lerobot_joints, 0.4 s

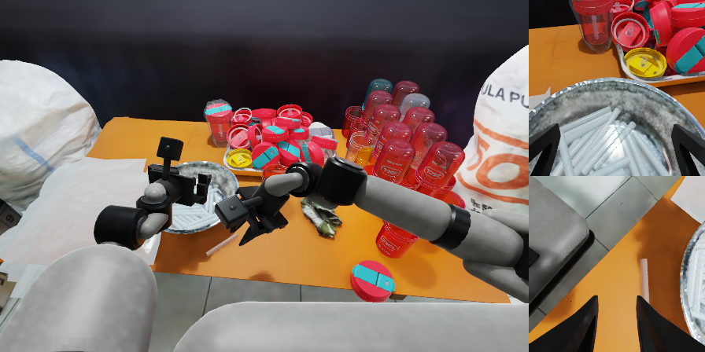R joints -25 32 -56 -125 -24 22 -73, 347 114 115, -23 55 -81, 78 60 18, 30. L joints 28 33 18 -143 26 43 -11, 508 242 125, 88 -22 -43, -25 -97 -1, 89. Torso joints 153. Base. Camera 64 61 580, 70 0 -72, 1 -100 0
{"right_j1.pos": -24.6, "right_j2.pos": 32.5, "right_j3.pos": -56.2, "right_j4.pos": -125.3, "right_j5.pos": -23.5, "right_j6.pos": 21.9, "right_j7.pos": -72.5, "right_grip.pos": 33, "left_j1.pos": 27.9, "left_j2.pos": 32.9, "left_j3.pos": 17.6, "left_j4.pos": -143.4, "left_j5.pos": 26.4, "left_j6.pos": 43.5, "left_j7.pos": -10.7, "left_grip.pos": 99, "t1.pos": 152.9, "forward.pos": 0.0, "left.pos": 0.0, "turn_left.pos": 0.0}

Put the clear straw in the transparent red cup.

{"right_j1.pos": -24.6, "right_j2.pos": 32.5, "right_j3.pos": -56.2, "right_j4.pos": -125.3, "right_j5.pos": -23.5, "right_j6.pos": 21.9, "right_j7.pos": -72.5, "right_grip.pos": 33, "left_j1.pos": 27.9, "left_j2.pos": 32.8, "left_j3.pos": 17.6, "left_j4.pos": -143.5, "left_j5.pos": 26.4, "left_j6.pos": 43.5, "left_j7.pos": -10.7, "left_grip.pos": 99, "t1.pos": 152.9, "forward.pos": 19.4, "left.pos": -1.6, "turn_left.pos": 0.0}
